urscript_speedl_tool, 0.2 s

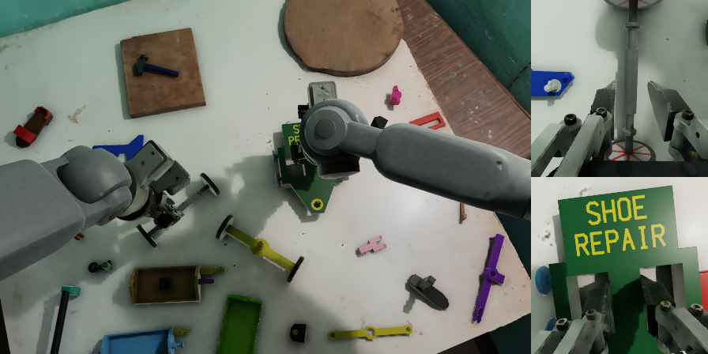R 87 896 360, -3 96 26, 99 0 11, 26. L -167 878 248, 19 97 18, 67 0 -75, 29. Camera 922, 0 94 33, 100 0 0

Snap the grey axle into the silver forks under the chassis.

speedl(in_tool([0.000, 0.000, 0.000, 0.00, 0.00, 0.00]), a=5) # right
rq_move(255) # right
speedl(in_tool([0.000, 0.002, 0.015, 0.00, 0.00, 0.00]), a=5) # left
rq_move(174) # left
